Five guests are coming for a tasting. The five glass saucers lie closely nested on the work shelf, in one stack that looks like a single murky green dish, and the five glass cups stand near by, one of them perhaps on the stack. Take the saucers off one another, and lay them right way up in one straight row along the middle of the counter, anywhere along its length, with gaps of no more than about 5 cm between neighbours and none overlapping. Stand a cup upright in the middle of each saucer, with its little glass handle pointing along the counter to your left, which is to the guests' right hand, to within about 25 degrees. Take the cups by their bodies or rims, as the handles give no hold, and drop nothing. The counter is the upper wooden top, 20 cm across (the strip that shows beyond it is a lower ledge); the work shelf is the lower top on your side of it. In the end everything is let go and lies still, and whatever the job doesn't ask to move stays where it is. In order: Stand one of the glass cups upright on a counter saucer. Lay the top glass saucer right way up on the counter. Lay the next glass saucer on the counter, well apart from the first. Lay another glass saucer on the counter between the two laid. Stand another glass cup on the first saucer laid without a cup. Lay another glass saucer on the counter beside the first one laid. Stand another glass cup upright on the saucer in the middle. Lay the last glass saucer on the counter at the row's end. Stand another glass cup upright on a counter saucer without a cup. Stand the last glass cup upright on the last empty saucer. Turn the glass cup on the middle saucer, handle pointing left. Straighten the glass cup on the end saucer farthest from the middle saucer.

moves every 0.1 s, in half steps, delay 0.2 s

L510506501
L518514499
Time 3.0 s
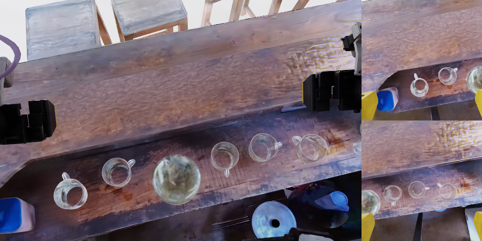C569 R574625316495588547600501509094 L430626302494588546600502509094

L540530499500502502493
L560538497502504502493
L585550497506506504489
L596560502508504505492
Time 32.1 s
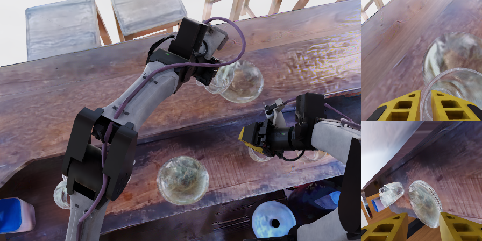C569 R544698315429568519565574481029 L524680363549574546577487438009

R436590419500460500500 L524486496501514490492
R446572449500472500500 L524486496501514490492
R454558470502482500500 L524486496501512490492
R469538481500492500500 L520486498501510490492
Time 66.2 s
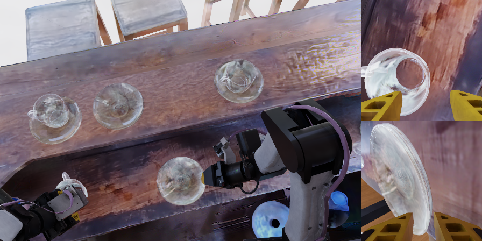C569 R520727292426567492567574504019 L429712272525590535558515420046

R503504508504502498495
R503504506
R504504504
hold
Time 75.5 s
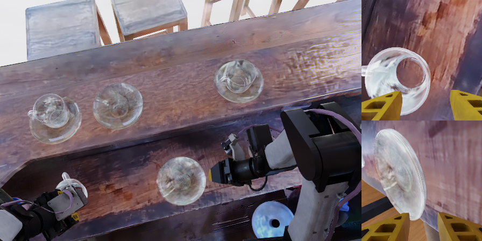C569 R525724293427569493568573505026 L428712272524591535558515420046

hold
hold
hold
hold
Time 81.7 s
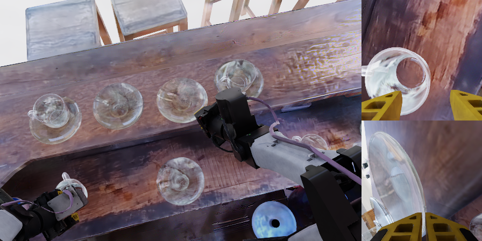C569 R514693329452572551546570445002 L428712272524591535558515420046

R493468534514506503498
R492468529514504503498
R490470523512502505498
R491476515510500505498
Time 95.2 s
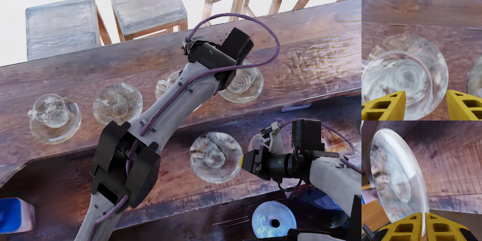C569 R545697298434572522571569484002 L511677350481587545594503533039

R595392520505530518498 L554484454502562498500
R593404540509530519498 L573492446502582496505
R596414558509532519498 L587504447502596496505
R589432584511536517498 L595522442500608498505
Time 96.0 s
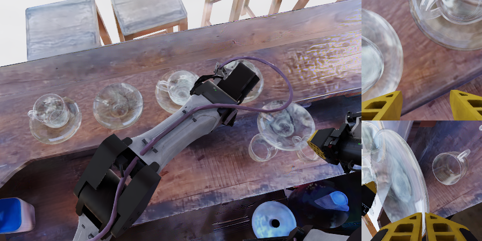C569 R582678309448573544556568452002 L525688333506591541594508467046

R546504674519550508498 L551452466506620495500
R538514672520546504498 L539450467506622497500
R540516668522544502498 L531454468506622498500
R540508648524536498498 L533474471508622499500
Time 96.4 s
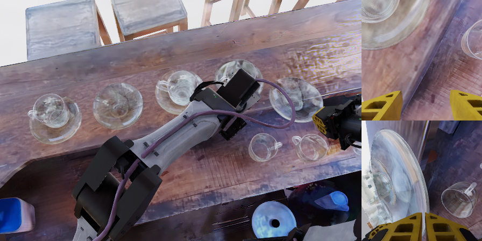C569 R588682325456573552543568440002 L532689327523592531567508427046

R538496629526528496498 L537502465508622501500
R532482601528518496498 L550548450504622504500
R526480578524512498498 L557586440502622506500
R520478556522506498498 L557600436502620506500
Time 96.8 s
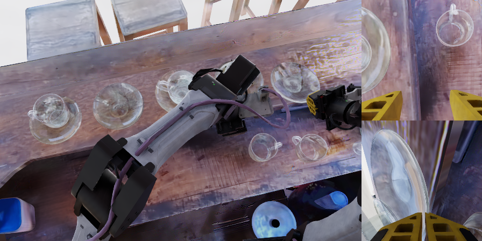C569 R591692343466574559530567432002 L538683325537591516511513402046

R512476545518502497498 L564596431502618502500
R509474537518498499498 L564580435502606498500
R505474535516496499498 L557572442502594496500
R505474535516496499498 L542562451500572496500
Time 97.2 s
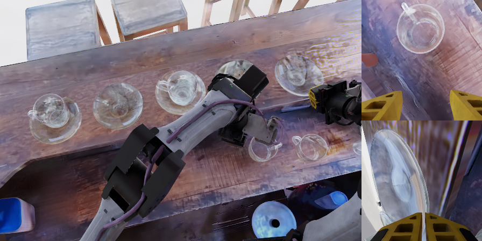C569 R593692347470572562527569433002 L545697320535594499464512408046

R505474535516496499498 L529556458496554496500
R504476530516496499498 L517542465494536496500
R502476526514496499498 L512532473492522495500
R499478518512496501498 L510518477492514495500
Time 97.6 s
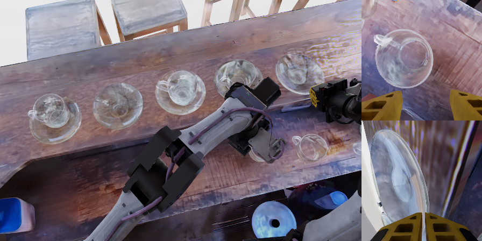C569 R594692348470572563527569433002 L552708315532594490432515428046

R495486512508496501498 L510512479492510495500
R494492503 L510510477492508495500
R494498500 L510510477492506495500
L510510477492506495500
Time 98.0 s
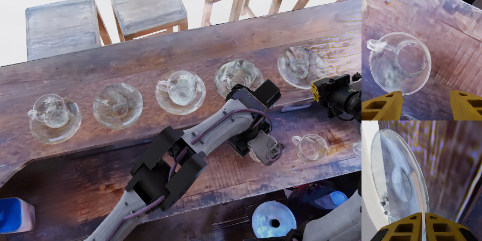C569 R595690351471568567528573438002 L553710314531594488428516433046

L508510479492506495500
L506510480492506497500
L501510486494504498500
L499512490
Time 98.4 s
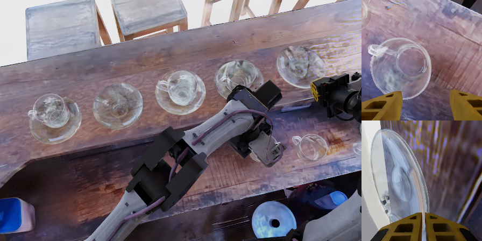C569 R594689351470568567528574438002 L554710313533594487427516434046

L497510494
L498504498
hold
hold
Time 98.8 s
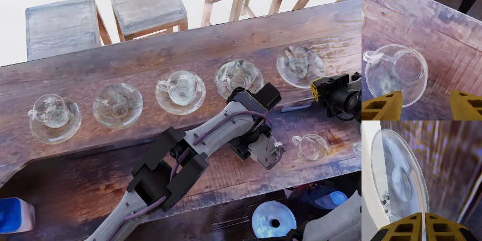C569 R594689351470568567528574438002 L554711311533593484426515435046

hold
R500506500500500498498 L502506500
R498512502500500496498 L506512500
R498522504501500492498 L512528497
R498534506501500492498 L520538498
R502538504499502492498 L526546498500498500491
R508538503497504494498 L530546500502498498491
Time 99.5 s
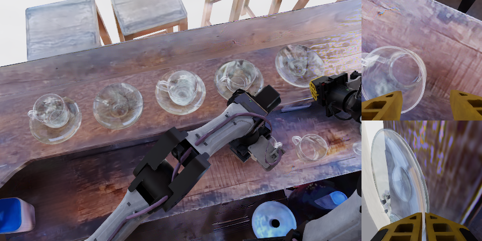C569 R593689352469567568529574440002 L554714311533593483425514435046

R510530499497504494498 L530532506504496496492
R510520499498504496498 L525516510504494496500
R508518497498504496514 L521498514506494497485
R506518497496504498514 L517490515504494496486
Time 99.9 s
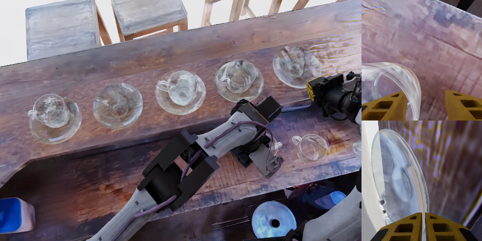C569 R593692353470567568531574440002 L557724308530593481424512436035

R507520493494504498512 L511486515504494496480
R505520488492504499500 L507488513504496498487
R505516482492504499505 L505490510502496500486
R508510479492504499500 L503490508502496500492
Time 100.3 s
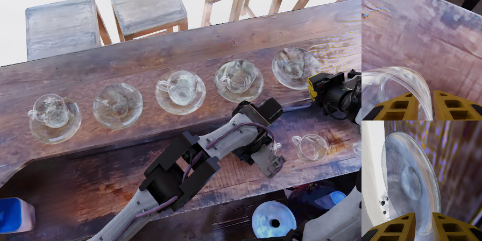C569 R593691354471566570532575442015 L559725308532593482424514436011

R510502473492502499508 L503490508502496500492
R515490469494502500506 L503492508502496500493
R511484467494500498500 L503482508502498500493
R511480467494498498500 L503474506
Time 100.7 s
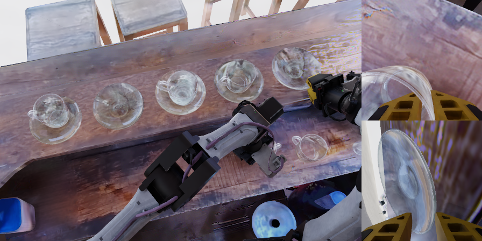C569 R593692353471566569532575441022 L559725309532593482425514435008

R505486464488488495500 L500452504502494498493
R503496458482478495500 L494434502502490498493
R502506450477458488509 L480400494504474498493
R501510444473444482509 L471362492506460495493
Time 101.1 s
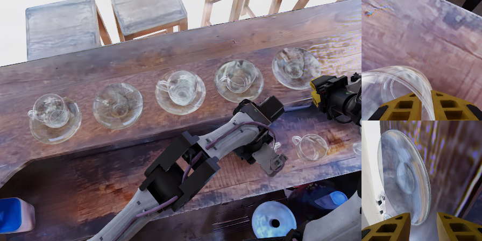C569 R594691350471569566534572440024 L558724309531593482426512433008

R494534429464424475511 L461332489511436491493
R481558408454412470507 L460320495515418487493
R481566390451406462509 L450330492517400487493
R484560376453402456506 L443346487515390489493
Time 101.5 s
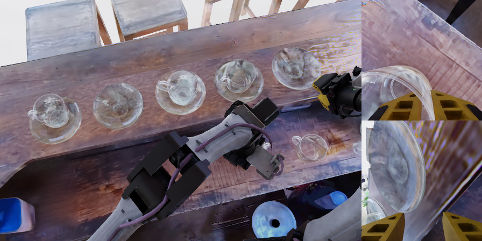C569 R596689348466576556554565446035 L550715303527595484437505422008

R488546373460398451506 L433362488515382491493
R494536377464394447500 L424372494513378491493
R502532380473394444500 L414386515513376493493
R504526376479396442500 L401398532513374493493
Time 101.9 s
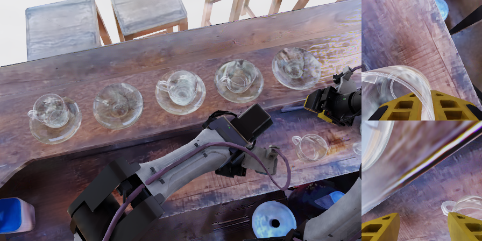C569 R595697336466590526585541467045 L539692298530595503481509402008

R510516380487398441500 L385420555510374497493
R518508399499400440500 L372438568510374499493
R522514426504410446500 L358452589510372501493
R521522442506422452500 L352456596510372503493
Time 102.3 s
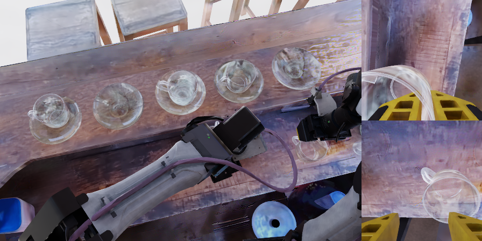C569 R593704318487599504598512518046 L525676299522595524544512411008

R519526463505440462500 L355450599512376501493
R516526475504454470500 L363440601516378501493
R515518491502470480500 L365454599514380503493
R512514497501482486500 L362476591509380507493
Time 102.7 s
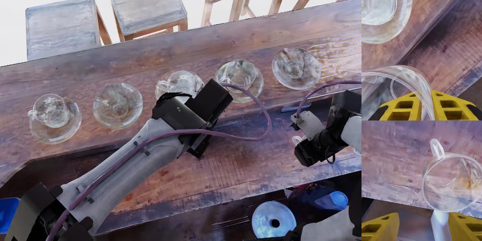C569 R593708309505600507585492552046 L504672313502595531588513454008

R508506497499492492500 L359502581505380508493
R503506486494496496500 L357514575505382510493
R500506478490498497500 L368526567505392510493
R498508476488498497500 L380532564507402511493
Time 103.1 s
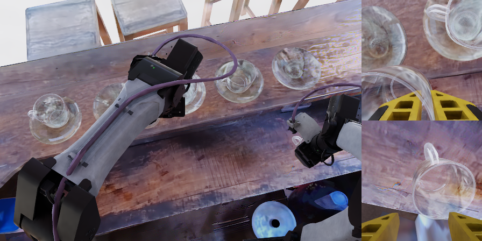C569 R595710311511598513579483559046 L486670328484595527598513513008

R498508474488498499500 L400532550507422511493
R496508472488498499500 L419526539505438510493
R498506474488500499500 L440514525505460510493
R498506478490500501500 L456502519505476510493
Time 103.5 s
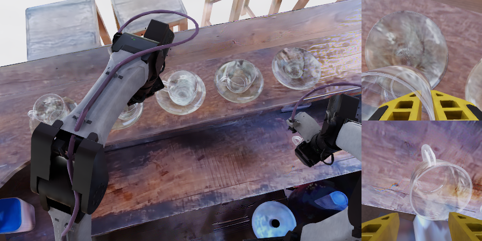C569 R595710311512598514578482560046 L470678339472595515581515556008

R497502486492500501500 L467494507505488512493
R499502492 L471488506505494512493
R498502496 L474486504505496512493
L474486504503496512493
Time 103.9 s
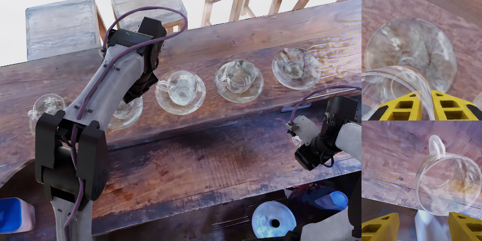C569 R595710309512599510578484561046 L467681341471595512574514566008

L474486504503498512493
R502498504 L474488504503498512493
R502498504 L476490502503498510493
R502498504 L482492501501498508493
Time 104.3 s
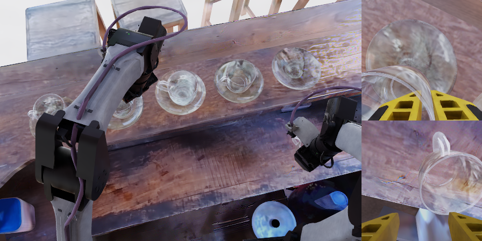C569 R595711308512599508578485561046 L467681342470595512573515567008

R502498504 L488494499
R502498504 L496494498
R502498504 L500496498
R502498504
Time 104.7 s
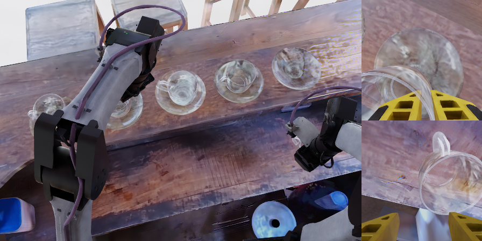C569 R595711308512599508578485561046 L463680342465593513571518568008

R502498504 L502498500
R502498504 L502496500
L502496500
hold
hold
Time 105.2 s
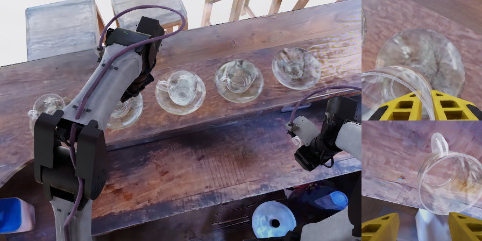C569 R595710308512599509578485561046 L463680342465593513571518568008

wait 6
R496506502 L502504504
R494512503 L500510506
R491528507 L499520512
R491540513 L500532520502502498493
R495552518504500498490 L500536522
R501556518506502498490 L500540520
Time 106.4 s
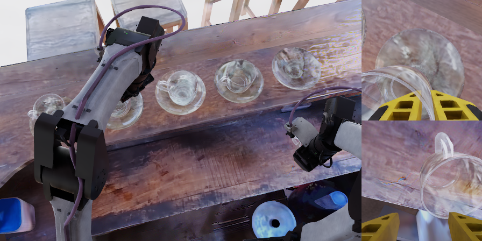C569 R594712308511599507578487561046 L463680342465593513571518568008

R503548514508502497491 L501540512
R501538510508502497500 L501538508494502500493
R502520506506502498484 L502534504494502500493
R500512504504502498486 L500532504494502500493
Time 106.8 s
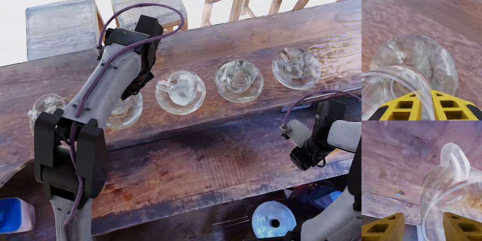C569 R594721310511599507577487562035 L463681345465593516571515569008

R498506500504502498492 L500530504
R498504500 L502530504
R496504496 L502526504
R497506494 L504516502
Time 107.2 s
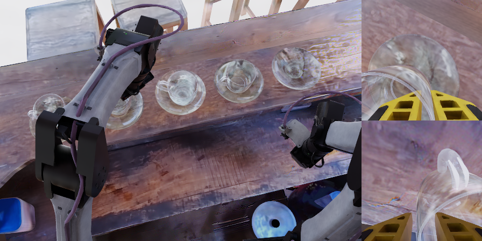C569 R594723311512599509577485562021 L463682345465593515571516569008

R497504494500502500487 L502504502
R496502496500502500487
R498500500500502500485
R498500498500502500493
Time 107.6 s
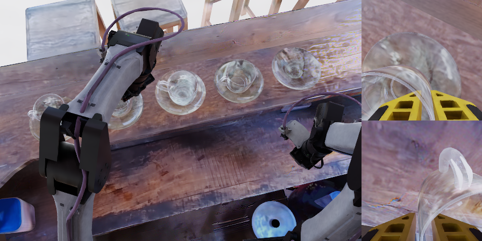C569 R594723311512599509577485561010 L463685345466593513572517568008

R498500498498500500495
R498500498498500500495
R498492498498500500495
R498482498
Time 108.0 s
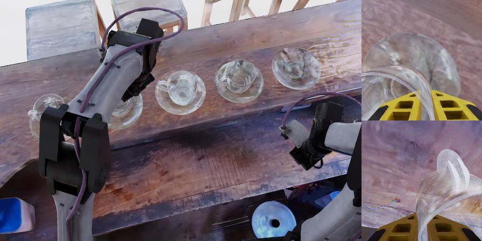C569 R594723311513599510578484561005 L463685345466593513572517568008

R500458498500498500495
R502432502500496500495
R503392514502486500495
R506366525504478498495
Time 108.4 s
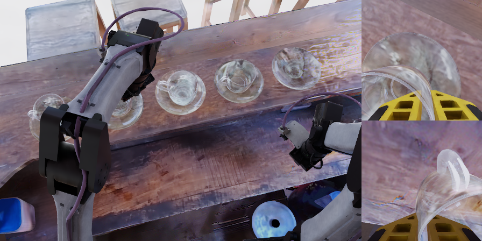C569 R594722309512599507578486561005 L463685345466593513572517568008

R507340535504466500495
R504328530502456500495
R498328526498448502495
R494330520494442503495
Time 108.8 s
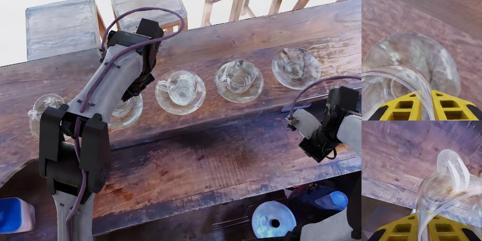C569 R595702313513599511572483567005 L463685345466593513572517568008

R487354533492438503495
R484374549494436503495
R476414576494434503495
R470452598492434505495
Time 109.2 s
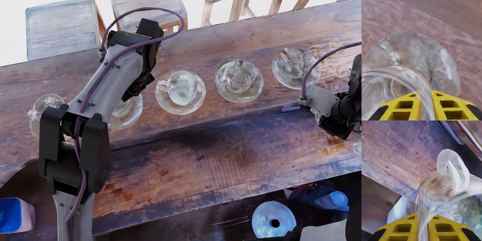C569 R596677322511598515553481583005 L463685345466593513572517568008

R467494614492438505495
R468516624496442506495
R473530614500450504495
R477534605504456504495
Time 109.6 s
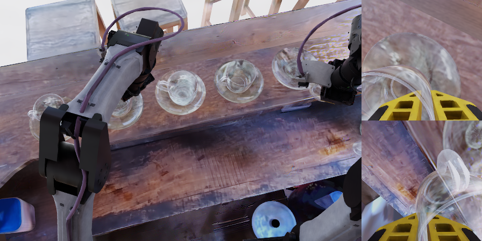C569 R593671336507599514529485594005 L463685345466593513572517568008

R482530579506468502495
R487522563508478503495
R490510545508486503495
R493500540510490503495
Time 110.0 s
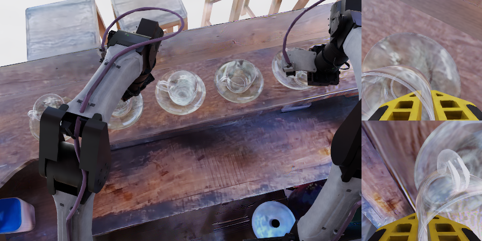C569 R589682353503599510508489599005 L463685345466593513572517568008

R495488532512492503495
R496484526512494503495
R498482524510494503495
R496482522510494503495
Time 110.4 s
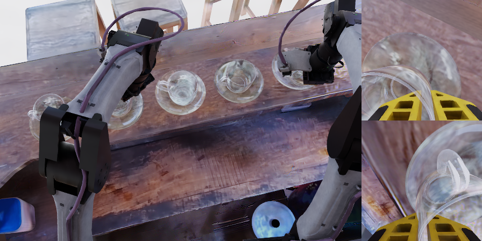C569 R588685355502599510506490599005 L463685345466593513572517568008

R496482520510494503495
R496482520510494503495
R499482518508496503495
R499484514506496500495
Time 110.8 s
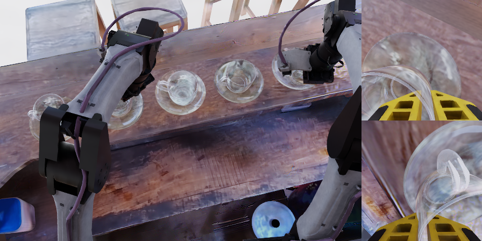C569 R588685356502599511505489599005 L463685345466593513572517568008

R499492508
hold
hold
R500502498
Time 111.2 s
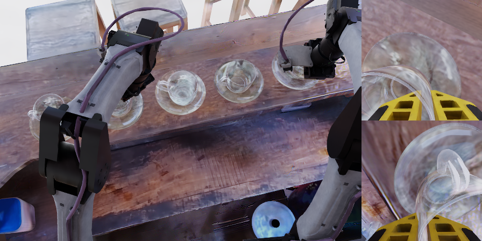C569 R588683359501599515503485599005 L463685345466593513572517568008

hold
hold
hold
hold
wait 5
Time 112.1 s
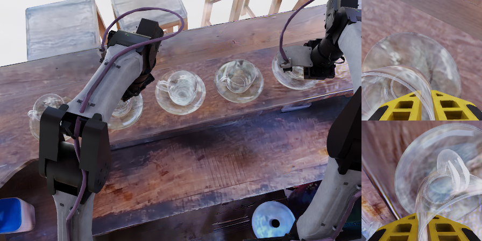C569 R588683359501599514502486599005 L463685345466593513572517568008

hold
R496500500 L502506504
R494500502 L501512508
R492508505 L501512508
R493516509 L502512506
R497518512 L500514504498500500527
R501518512 L500516502498500500527
